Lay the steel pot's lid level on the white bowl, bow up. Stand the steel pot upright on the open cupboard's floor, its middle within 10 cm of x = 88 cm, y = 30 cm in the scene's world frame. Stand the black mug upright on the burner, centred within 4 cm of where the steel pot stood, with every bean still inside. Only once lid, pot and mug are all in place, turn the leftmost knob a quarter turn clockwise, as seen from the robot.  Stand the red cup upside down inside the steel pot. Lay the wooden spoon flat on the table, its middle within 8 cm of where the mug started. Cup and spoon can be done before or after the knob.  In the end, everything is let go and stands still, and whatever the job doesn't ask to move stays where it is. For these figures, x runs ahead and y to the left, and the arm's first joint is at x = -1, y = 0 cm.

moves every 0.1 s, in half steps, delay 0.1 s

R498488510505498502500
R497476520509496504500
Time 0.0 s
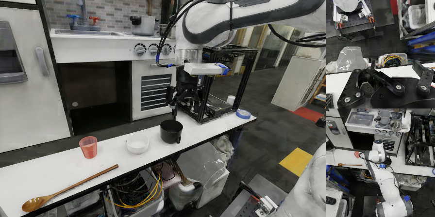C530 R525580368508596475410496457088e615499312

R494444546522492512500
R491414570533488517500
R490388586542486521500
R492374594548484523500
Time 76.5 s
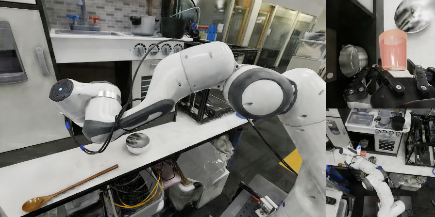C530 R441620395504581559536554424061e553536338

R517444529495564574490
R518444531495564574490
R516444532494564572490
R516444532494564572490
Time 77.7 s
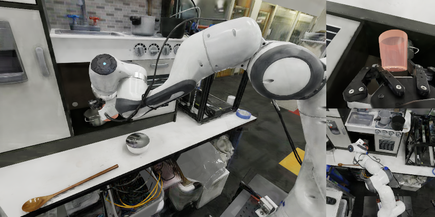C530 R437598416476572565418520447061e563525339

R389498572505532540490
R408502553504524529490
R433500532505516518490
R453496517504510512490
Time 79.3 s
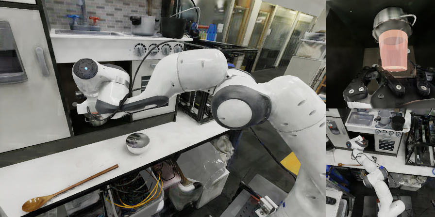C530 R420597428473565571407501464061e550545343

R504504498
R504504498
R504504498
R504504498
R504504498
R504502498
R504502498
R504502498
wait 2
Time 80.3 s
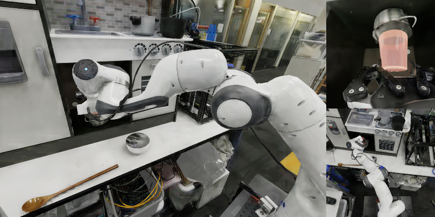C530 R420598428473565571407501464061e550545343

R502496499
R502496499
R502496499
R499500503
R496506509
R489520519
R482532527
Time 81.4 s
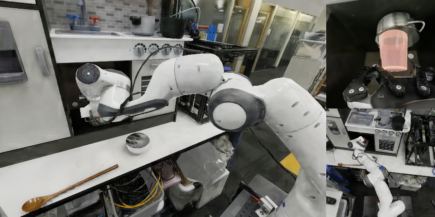C530 R421605430475567570407503464061e549548345

R474558511504498507490
R477546512505500509490
R477528512506502508490
R479518513506502508490
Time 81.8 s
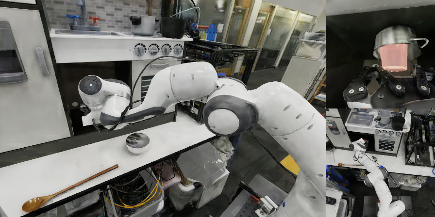C530 R420615430474568568407503462061e548552346

R479508511506502508490
R480504510506502508490
R480504510505502506490
R480504510505502506490
R480504510505502506490
R480504510505502506490
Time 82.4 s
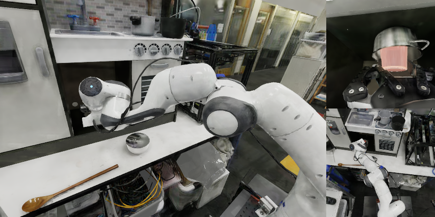C530 R420616431474568568407502463061e547553346

R482504509505502506490
R485504505504500504490
R488504504
R491504500
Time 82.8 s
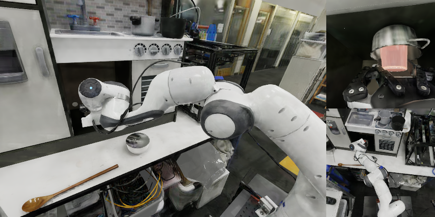C530 R419616432473567570407501463061e547555346

R493504499
R495504498
R496504497
R496504497
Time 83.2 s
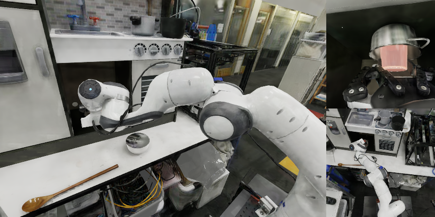C530 R418616432473566570407501463061e546556346

R499504498
R499502498
R499502498
R501502497500500500519
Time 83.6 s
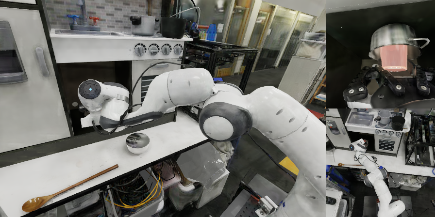C530 R418617432473566570407501463061e546557346

R502500499500500500519
R502500499500500500519
R503494501500500500512
R505476497
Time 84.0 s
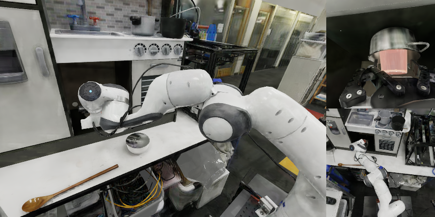C530 R418619432472566570407500463079e546557346

R506460495
R511436481
R518414469
R530404449499504498500
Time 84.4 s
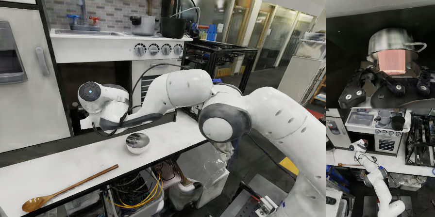C530 R417617431471566570407499462080e546556346

R546404432496508497500
R572424403487516497500
R591444380480522497500
R602464361472528498500
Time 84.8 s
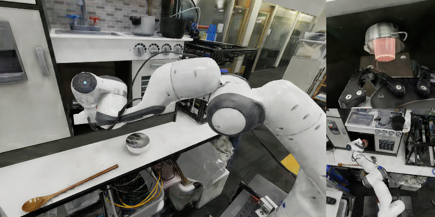C530 R417607422471566569406495465080e548547341

R606480350466532499500
R596492353458538501460
R586502360454542503460
R567512372449546506464
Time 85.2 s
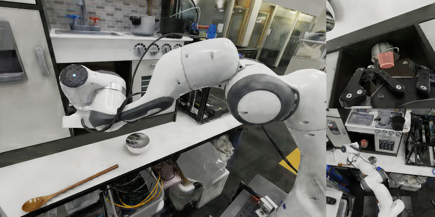C530 R424606402479576562402487482071e553535334

R550520383445548507474
R536524390444550508484
R526524393444552508494
R514520394442552509500
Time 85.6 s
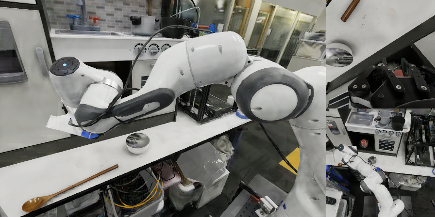C530 R429611384487589544403480511040e554533331

R505520394440552510500
R499522397440552510500
R498524398440552510500
R497524396441552512500
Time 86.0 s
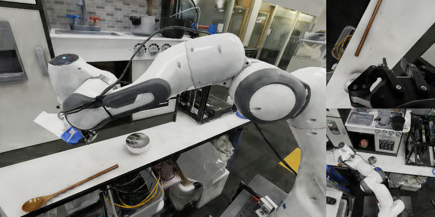C530 R429617369489597520412481543040e553534332

R497522392441552512500
R495516397446548512500
R500514403449544510500
R506506423460532509500
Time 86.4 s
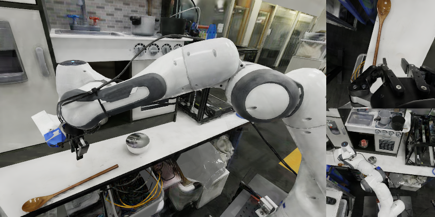C530 R426623356484599496429491569040e552535334

R512498440470522506500
R517490458481512503500
R520482468487506502500
R518476473491502500500
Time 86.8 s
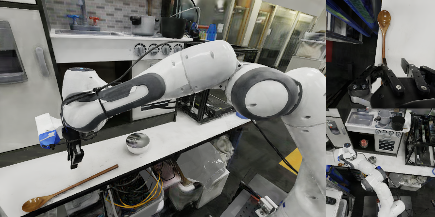C530 R424627350479597486438498579040e553536336

R520474477493500499500
R520474478493498499500
R520474478496498500500
R522478482
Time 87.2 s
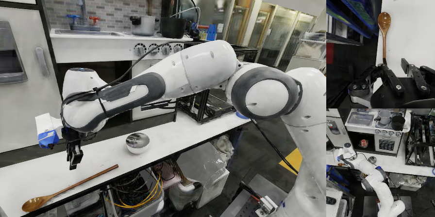C530 R424626349479596484439499579040e553535336

R521484487
R516492492
R510498497
R504504500
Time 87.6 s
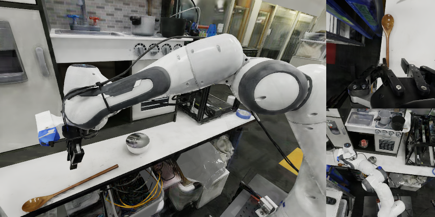C530 R427623347479596483439500579040e555532335

R499506503
R495504503
R492502502
R492500502
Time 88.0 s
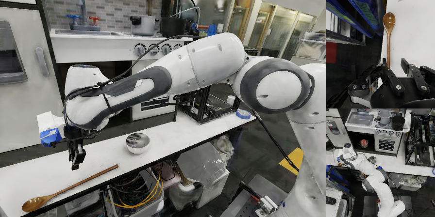C530 R428623347480596483439501579040e556531335

R492500502
R492500502
R492500502
R492500502
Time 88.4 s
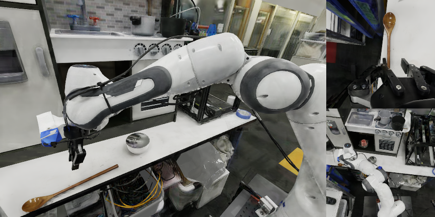C530 R428623347479596483438501579040e556531335

R492500502
R494500501
R494502501
R494502501
R496504500
R496502500
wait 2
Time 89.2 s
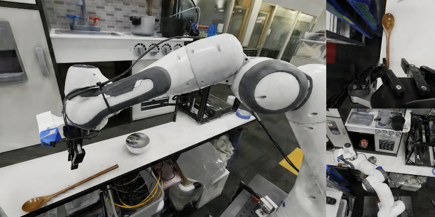C530 R427623347479596483438500579040e555532335

hold
hold
hold
hold
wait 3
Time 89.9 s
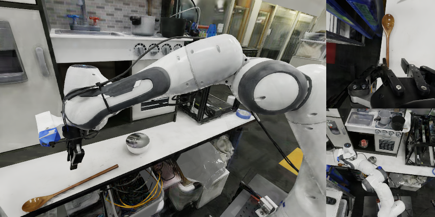C530 R426623347479596483438500579040e555532335

R502510499
R498520496
R491548491499498498500
R484572486
R476594483
R468606485
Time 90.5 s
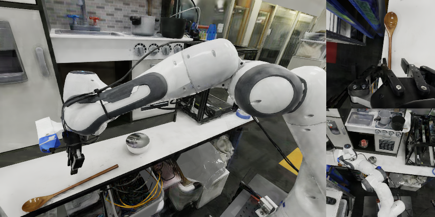C530 R427628345480596482438502578040e554534335

R467600488502498504500
R469588491
R471566497
R476550501
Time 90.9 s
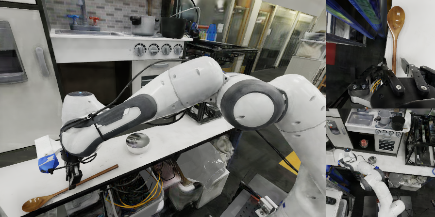C530 R423645341481596481437503578040e548543335

R479532504
R483522506
R488512506
R490506507
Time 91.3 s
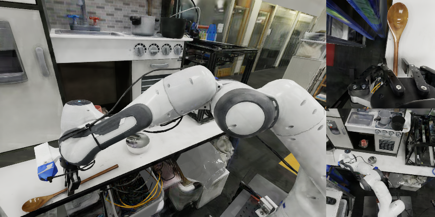C530 R422651340481596480437503578040e546547335

R491502509504498503460
R493502508505498502460
R493502508505500502463
R496502506503500501474
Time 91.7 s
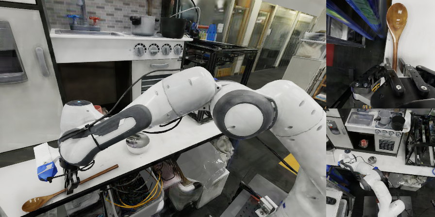C530 R421651341480596481437502577021e546548335

R497502504503500501484
R499502503503500501490
R502492504503500501490
R504480504502500499490
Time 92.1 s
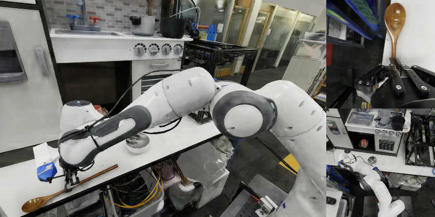C530 R420651341479596482436501577010e545548335

R514456511
R524434517
R539420525
R555414528
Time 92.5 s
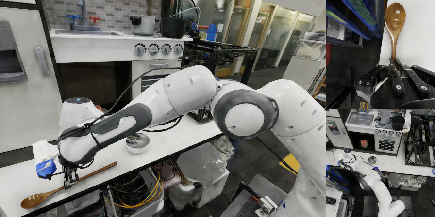C530 R419647343478596483437499577010e546547335

R561430523497500495490
R563448513495500494490
R554470500495498494490
R546484490495498494490
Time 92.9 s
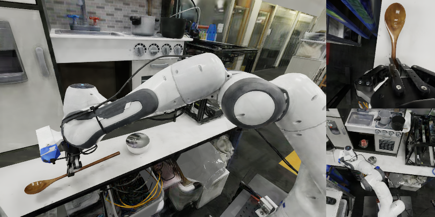C530 R422638349477596485437497578010e549541336

R539490485493498495490
R537492484493498495490
R533488486494498496490
R531486486494500496490
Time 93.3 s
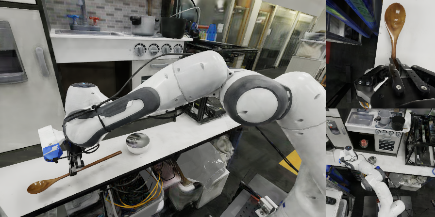C530 R423638349478596485437498578010e550539336

R529488487494500496490
R526494489
R519500493
R509506495
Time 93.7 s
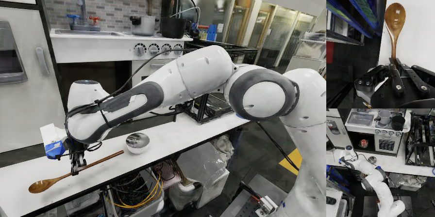C530 R427635347479596483437500577010e552536336

R502506499
R496506500
R494502501
R492502502
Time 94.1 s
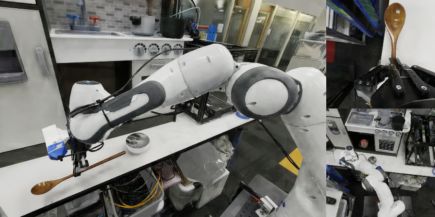C530 R428636347480596482437501577010e553535336

R492502502
R492502502
R492500502
R492500502
R492500502
R492500502
R492502502
R492502502
R494502501
R496504500
R496502500
hold
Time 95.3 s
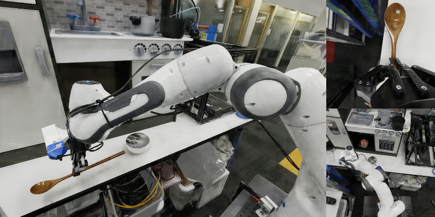C530 R427636347480596482437501577010e553536336

hold
hold
hold
hold
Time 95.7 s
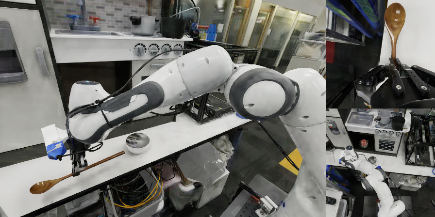C530 R427636347480596482437501578010e553536336

hold
R513492507
R523482515
R552460541
R581438562
R617432584
R645432592501496497490
R668450597500494496490
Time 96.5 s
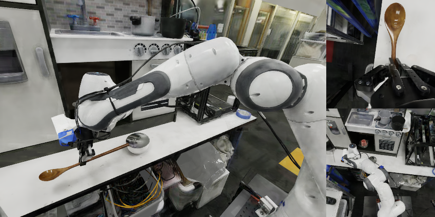C530 R432629357477596482437500578010e558531339

R681468597502492495490
R687484596502492495490
R689494595500492496490
R687496594500492496490
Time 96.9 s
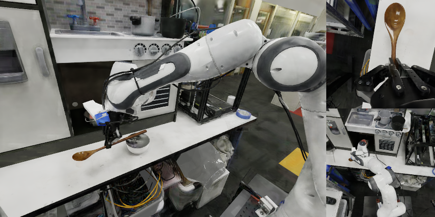C530 R453624375479596481434500575010e570520342

R685496595501492497490
R683494596501492497490
R679492593501492497490
R678492591500492496490
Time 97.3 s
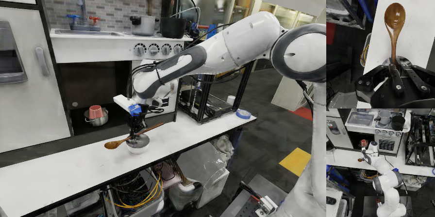C530 R473625391479596481431500573010e579515344

R674490591500492496490
R670492589498492496490
R668492588499494498490
R657502580499494498490
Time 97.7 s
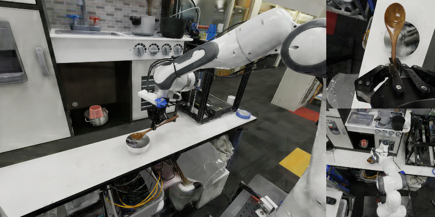C530 R498624411481596480428500569010e588511346

R644512573499494498490
R618538552497494499490
R597558536
R568586519
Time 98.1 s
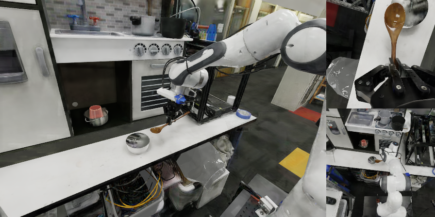C530 R518627425481596480426499567010e593511350

R547604510
R531606504
R523598502
R520576499
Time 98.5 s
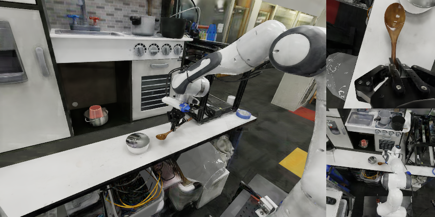C530 R523638428482596479425501566010e592514355

R517560498
R517540498
R516528496
R516516496
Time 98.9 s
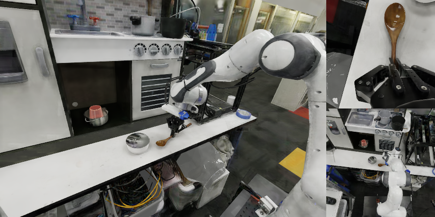C530 R524650428482596478425501566010e589519359

R513508495
R515506495
R515506495
R515506495
R515506495
R515506495
R515506495
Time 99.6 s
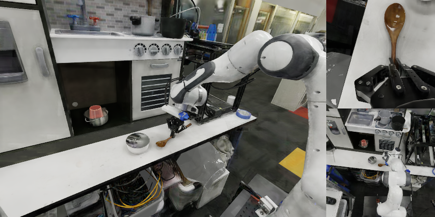C530 R524651428482596479425500566010e589519360

R514506493
R507502496501500497530
R500498500501500497530
R500498500501500497528
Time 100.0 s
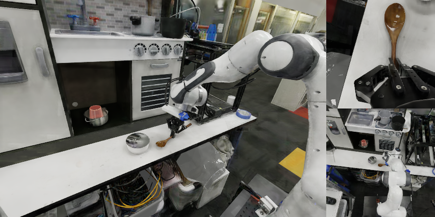C530 R524651428481596479425500566011e589519360

R499498503501500497519
R501488502501500497510
R503480501
R507454496
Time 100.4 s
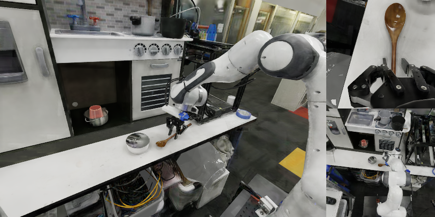C530 R524651428482596479425500566040e589519359

R514430493
R522396482
R532374470
R542358459
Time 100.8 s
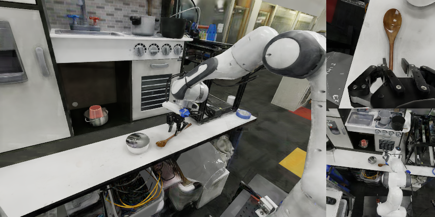C530 R524643429480596480425499566040e591516356

R549352451499502494500
R551364450499504494500
R549380451498504492500
R545412460498504492500
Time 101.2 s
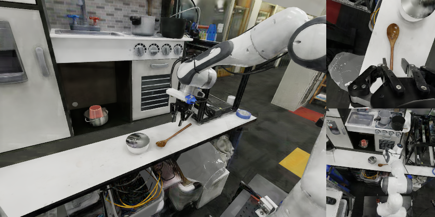C530 R527623425479596479424498565040e597508346

R537440468500504491500
R531468477500504491500
R527486482498504492500
R522492486498504492500
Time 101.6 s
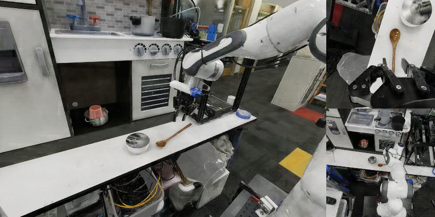C530 R529614421479596480424498565040e601505340

R521494489498504492500
R521492492498504492500
R519490493498504492500
R514490493499504494500
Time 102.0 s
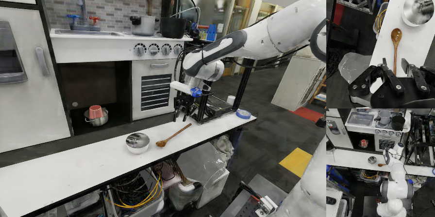C530 R530615421480596479425499566040e601505340

R509490495
R505494497
R504498498
hold
